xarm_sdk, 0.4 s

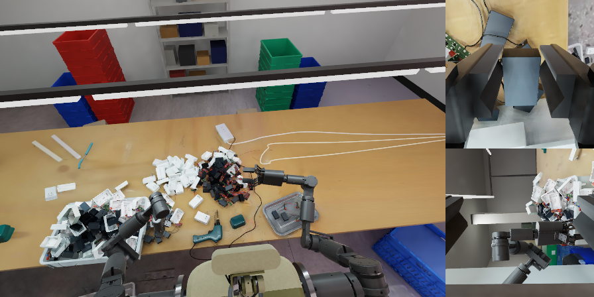R 537 -87 364, 23 97 -1, -3 0 -100, 75. L 393 373 105, -4 16 -99, -98 18 7, 27. Camera -98 48 1245, 69 -4 -73, -9 -100 -3
right.set_servo_cartesian([536.9, -87.2, 363.8, -90.4, 1.6, -13.2])
right.set_gripper_position(824)
left.set_servo_cartesian([393.1, 372.9, 104.9, 176.2, 8.5, -101.0])
left.set_gripper_position(294)

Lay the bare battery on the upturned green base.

right.set_servo_cartesian([536.0, -85.2, 363.0, -90.3, 1.7, -13.1])
right.set_gripper_position(849)
left.set_servo_cartesian([395.5, 365.6, 109.8, 176.1, 7.4, -101.0])
left.set_gripper_position(0)
